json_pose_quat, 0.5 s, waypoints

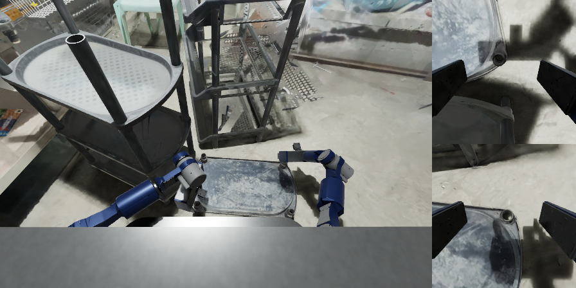R 612 -345 130, 53 2 -85, 3 -100 0, 86. L 406 77 132, -2 -5 -100, -95 30 1, 86. Base. Camera 117 -1 942, 57 -1 -82, 0 -100 1
{"right": {"position": [0.612, -0.345, 0.130], "rotation": [0.007, -0.961, -0.014, -0.275], "gripper": 0.086}, "left": {"position": [0.406, 0.077, 0.132], "rotation": [0.024, 0.592, -0.805, 0.014], "gripper": 0.086}, "base": [0.000, 0.000, 0.000]}

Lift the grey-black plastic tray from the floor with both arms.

{"right": {"position": [0.613, -0.346, 0.115], "rotation": [0.007, -0.961, -0.014, -0.276]}, "left": {"position": [0.406, 0.077, 0.116]}}
